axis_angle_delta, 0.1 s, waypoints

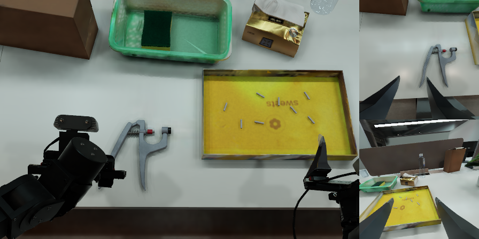R 246 -308 158, 100 -4 -6, -5 -99 -10, 85. L 241 167 92, 59 -4 -81, -8 -100 -1, 52. Camera 3 3 850, 39 -2 -92, 0 -100 2

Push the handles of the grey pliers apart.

left position: -0.7 -5.8 -4.2; rotation: 0.03 1.00 -0.09 20.8; gripper: 3.8
